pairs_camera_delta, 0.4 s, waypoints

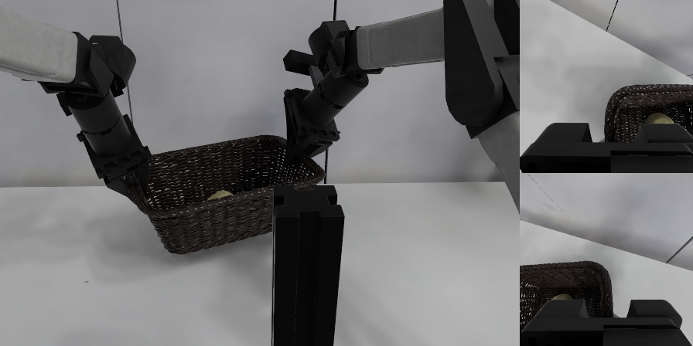R 58 -20 853, -48 48 73, 86 8 51, 14. L -190 35 756, 5 54 84, 89 -41 21, 15. Camera 472, 0 -90 -43

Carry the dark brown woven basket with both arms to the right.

R: position x=+55 y=-57 z=-30 rotation rx=+0.8 ry=-0.4 rz=+0.2 grip=-14 | L: position x=+57 y=-59 z=-32 rotation rx=+0.4 ry=-0.1 rz=-0.3 grip=-7
